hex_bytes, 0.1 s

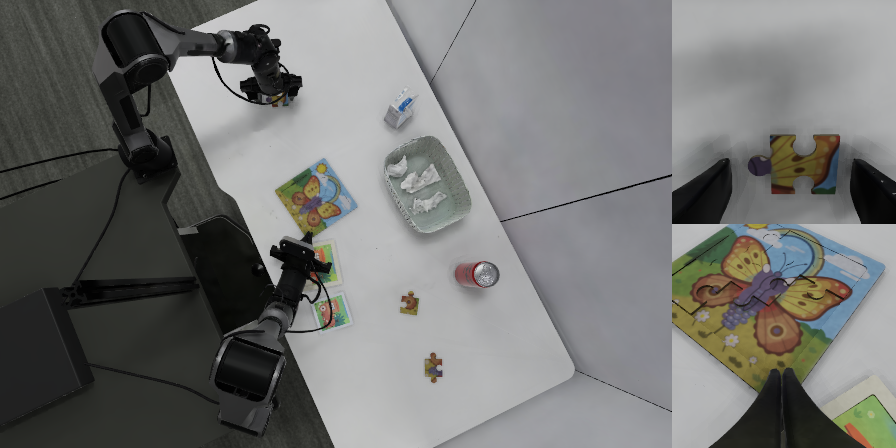R -61 1016 85, 24 60 76, 96 0 -30, 0. L -146 1013 441, 1 100 0, 100 -1 10, 69. Camera 1032, 1 99 12, 100 -1 0

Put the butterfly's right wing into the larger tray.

800800800800800800FFF80080181B8008008004BC
